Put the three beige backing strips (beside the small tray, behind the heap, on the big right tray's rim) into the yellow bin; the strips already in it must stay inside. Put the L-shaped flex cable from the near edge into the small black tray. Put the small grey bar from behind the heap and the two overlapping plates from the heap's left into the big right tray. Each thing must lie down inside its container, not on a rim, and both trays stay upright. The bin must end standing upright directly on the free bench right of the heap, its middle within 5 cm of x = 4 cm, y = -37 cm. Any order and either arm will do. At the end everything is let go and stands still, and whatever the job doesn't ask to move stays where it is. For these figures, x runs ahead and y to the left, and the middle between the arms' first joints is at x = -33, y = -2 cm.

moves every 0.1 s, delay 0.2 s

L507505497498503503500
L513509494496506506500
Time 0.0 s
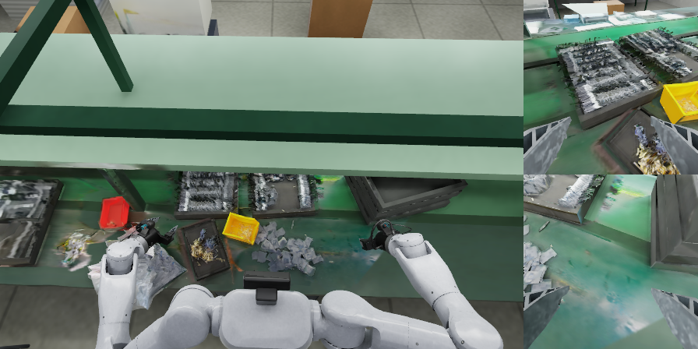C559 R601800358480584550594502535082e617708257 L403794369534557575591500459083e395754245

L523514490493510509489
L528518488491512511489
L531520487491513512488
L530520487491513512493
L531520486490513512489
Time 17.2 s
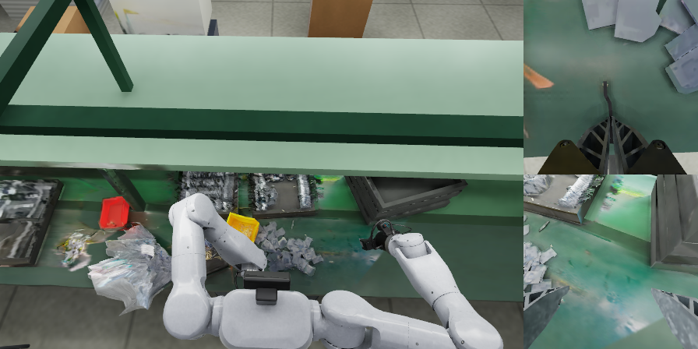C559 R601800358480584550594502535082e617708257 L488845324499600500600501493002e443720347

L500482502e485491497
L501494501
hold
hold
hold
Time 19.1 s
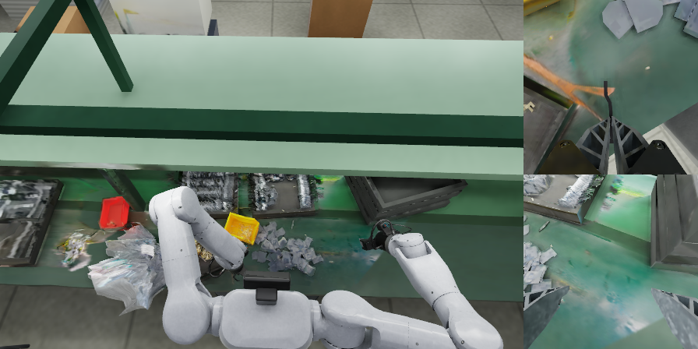C559 R601800358480584550594502535082e617708257 L468836331501600500577499436002e435701342

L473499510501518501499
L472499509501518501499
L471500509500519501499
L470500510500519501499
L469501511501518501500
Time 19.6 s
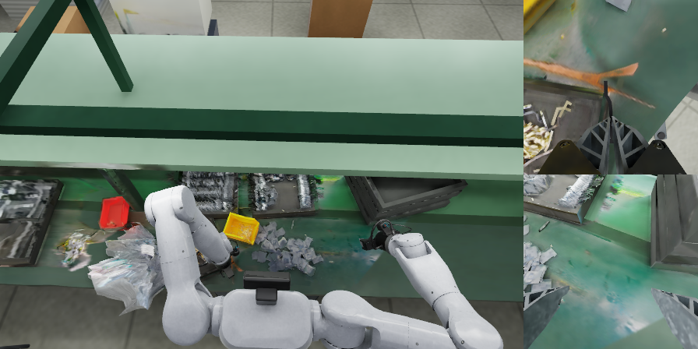C559 R601800358480584550594502535082e617708257 L455836335501600500550499413001e435696340

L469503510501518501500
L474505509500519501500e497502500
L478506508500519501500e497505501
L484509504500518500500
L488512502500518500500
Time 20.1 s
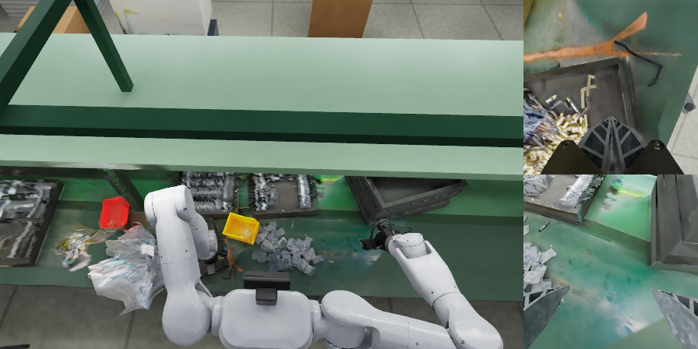C559 R601800358480584550594502535082e617708257 L442837340500600500515500401000e435694340

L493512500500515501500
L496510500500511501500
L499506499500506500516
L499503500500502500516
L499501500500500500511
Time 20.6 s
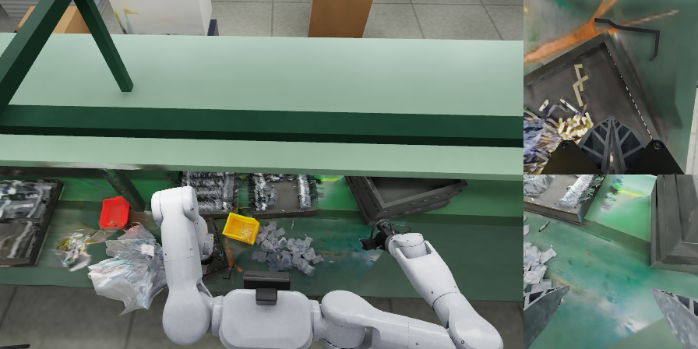C559 R601800358480584550594502535082e617708257 L438841341500600500489500401002e437698342

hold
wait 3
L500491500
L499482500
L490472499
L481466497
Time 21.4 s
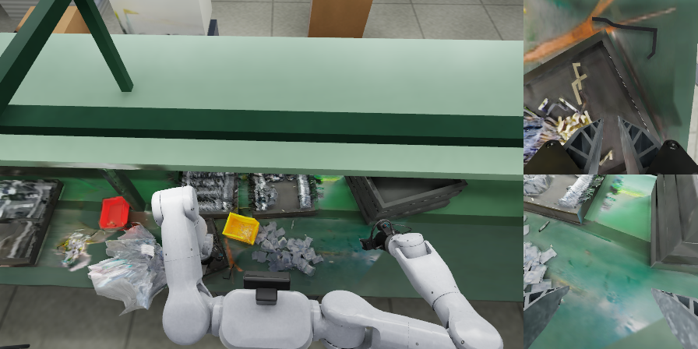C559 R601800358480584550594502535082e617708257 L438840341500600500489500401015e437696341

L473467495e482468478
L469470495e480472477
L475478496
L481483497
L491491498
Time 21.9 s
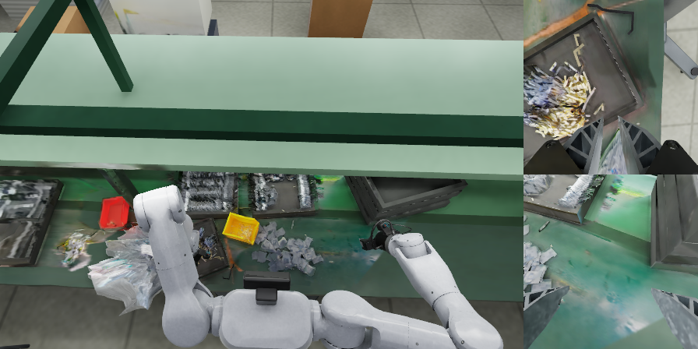C559 R601800358480584550594502535082e617708257 L426825339500600500488500401015e432683333

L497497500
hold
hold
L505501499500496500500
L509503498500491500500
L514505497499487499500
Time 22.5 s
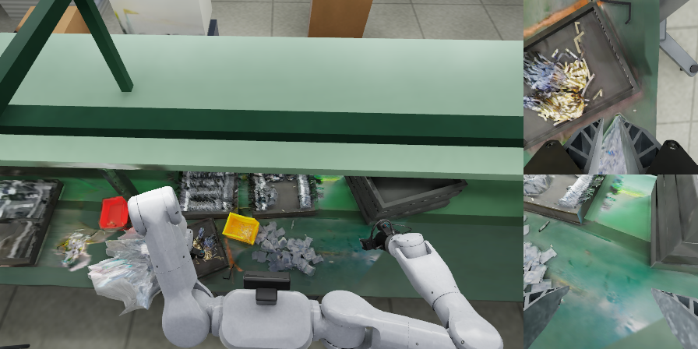C559 R601800358480584550594502535082e617708257 L423822339500600501490501400015e430680331

L517507497499484499500
L519507497500483500500
L520507496500483499500
L520507496500483499500e486509500
L518508497500482500500e484510500
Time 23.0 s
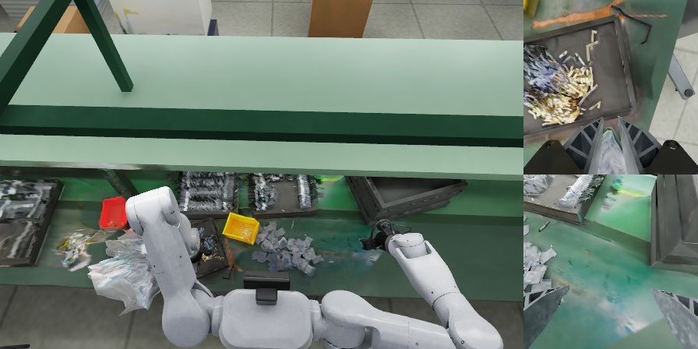C559 R601800358480584550594502535082e617708257 L430825337500600500518500402015e428682331

L521508496500482499500
L521508496500483499500
L521508496499483499500
L521508496499483499500
L521508497500483499500
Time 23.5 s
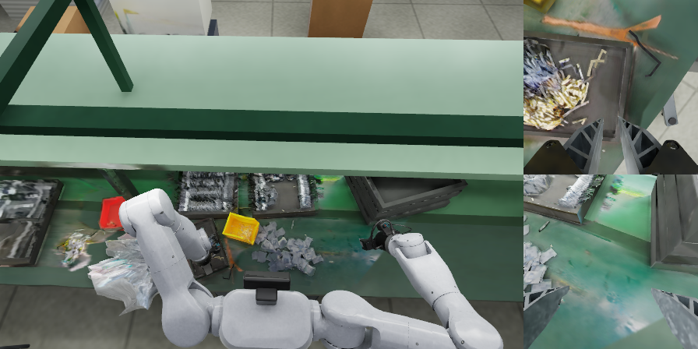C559 R601800358480584550594502535082e617708257 L439829336499600500550501413015e423687332

L521508496500482499500
L520507495500482500500
L520507496500483499500
L520507496500483499500e491518502
L518507497500483500500e491518502
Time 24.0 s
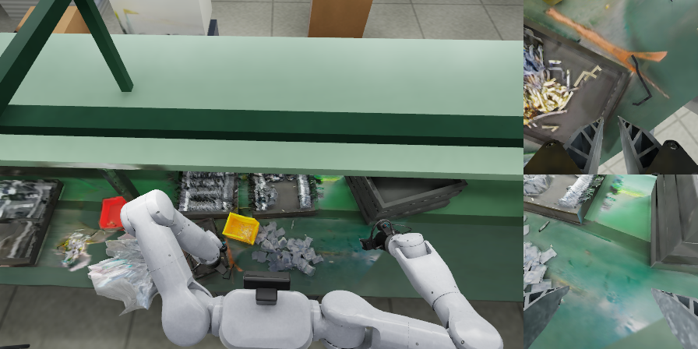C559 R601800358480584550594502535082e617708257 L448832334499600501576501435015e420694335

L518507497500483499500
L516506497500484499500
L511504498499490499500
L509503499500492499500
L507503500500490500500
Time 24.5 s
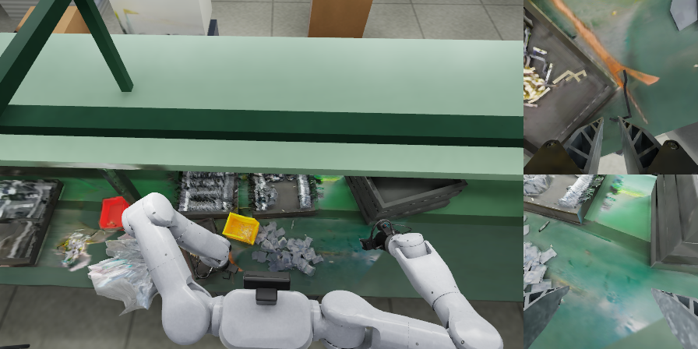C559 R601800358480584550594502535082e617708257 L456835332500600500592500460015e418702336

L507503498500491500500
L507502500500493500500e506503504
L505501499500496500500e508499504
L505501500500497500500
L505502498500495500500
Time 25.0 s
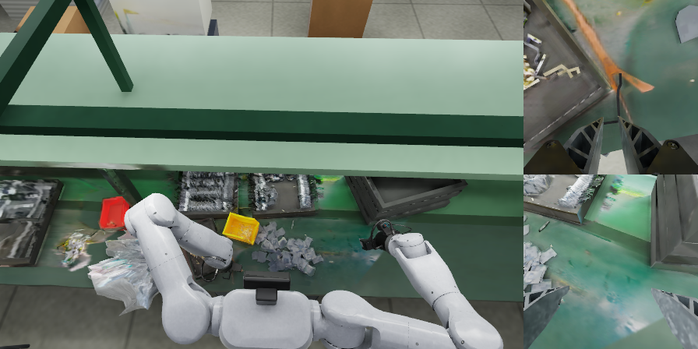C559 R601800358480584550594502535082e617708257 L459837332500600500597500474015e418705337

L506503499500494500500
L504502499500497500500
Le504498502
Le504497502
hold
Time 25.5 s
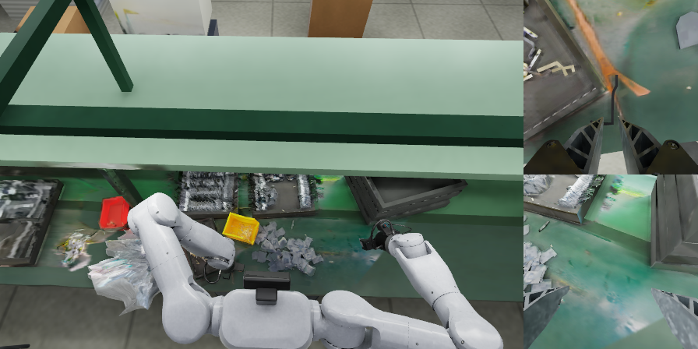C559 R601800358480584550594502535082e617708257 L461838331500600500598500481015e420706338

hold
hold
L501506501
L502513501
L502517500
L502516499
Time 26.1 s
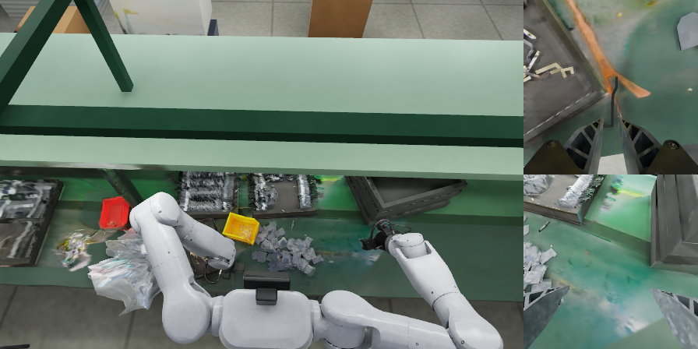C559 R601800358480584550594502535082e617708257 L461839332499600501598501481015e422707339

L502513499e515506508
L502510499e516502507
L499507499
L499505499
L499504499
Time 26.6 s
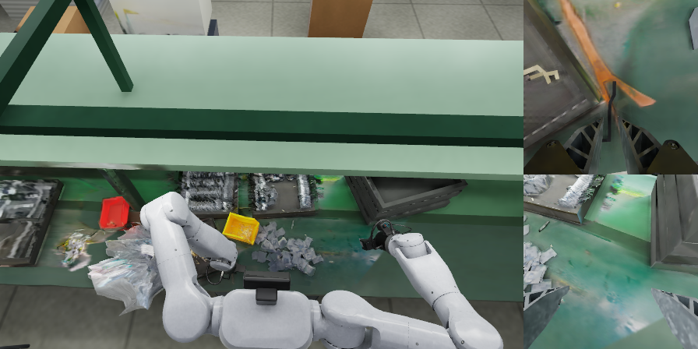C559 R601800358480584550594502535082e617708257 L462845332500600501598500481015e427711342

L499503499e510498503
L500502499499500500485e510497503
L499501499499500500485
L501501499500500499495
hold
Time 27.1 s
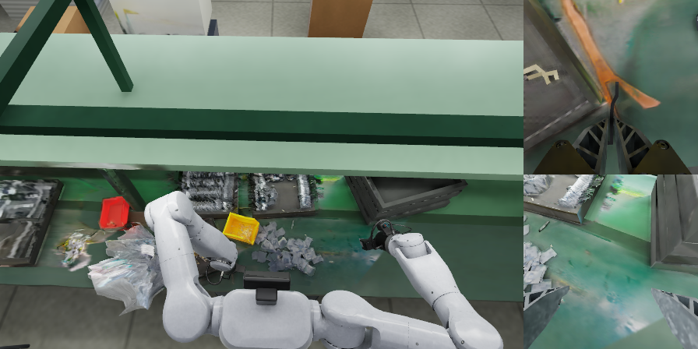C559 R601800358480584550594502535082e617708257 L461846332499600500598501481004e429711343

hold
hold
L501494499
L501487499
L500478500
L499473500
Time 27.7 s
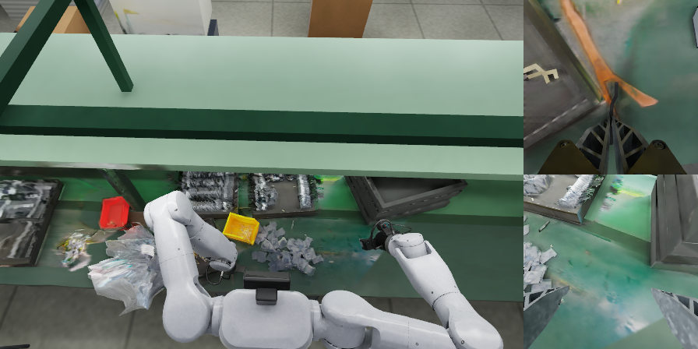C559 R601800358480584550594502535082e617708257 L462845332500600500598500481002e429709343

L499483501
L499494501
hold
hold
hold
